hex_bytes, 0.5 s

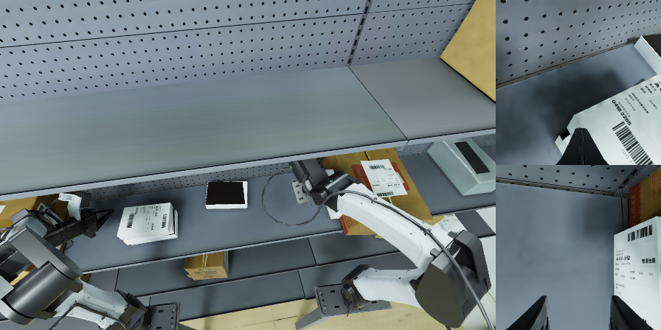R 180 647 422, 10 78 61, 96 -24 15, 39. L -464 674 353, 49 47 73, 87 -28 -40, 0. Camera 807, -2 78 62, 100 2 0

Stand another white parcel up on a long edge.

84D54B7C295582E835963800800800800800800FFF
